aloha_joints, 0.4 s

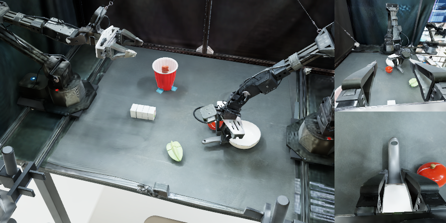R joints 9 0 44 9 30 -26, -72 -145 27, -13 25 -96, 88 48 1, 27. L joints 1 -55 67 0 -12 -5, 8 168 295, 1 -100 -1, -100 -1 9, 67. Camera -858 -157 931, 68 18 -71, 25 -97 0
[0.025, -0.956, 1.169, -0.003, -0.206, -0.085, 1.00, 0.160, 0.001, 0.760, 0.165, 0.523, -0.457, 0.39]

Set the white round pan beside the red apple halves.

[0.025, -0.956, 1.169, -0.003, -0.206, -0.085, 1.00, 0.159, 0.008, 0.762, 0.162, 0.534, -0.462, 0.00]
